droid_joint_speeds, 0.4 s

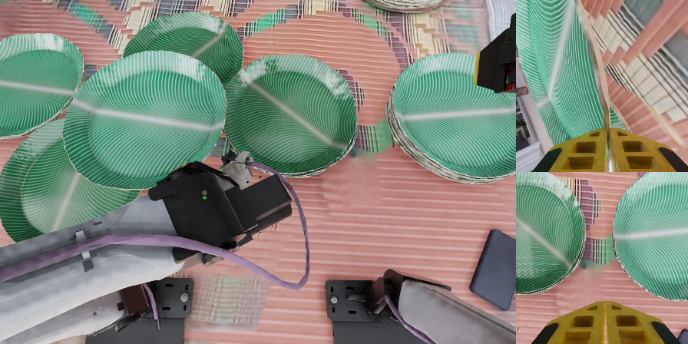R joints -12 77 98 -82 -6 -12, 279 -274 308, 48 0 -88, 1 -100 1, 0. L joints -61 77 49 -68 -51 -7, 202 129 138, 64 44 -63, -53 -34 -78, 2. Camera 57 -7 557, 35 2 -94, 1 -100 -2

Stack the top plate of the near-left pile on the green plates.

[0.00, 0.00, 0.00, 0.00, 0.00, 0.00, 1.00, -0.03, -0.20, -0.22, 1.05, 0.22, 1.33, 1.00]
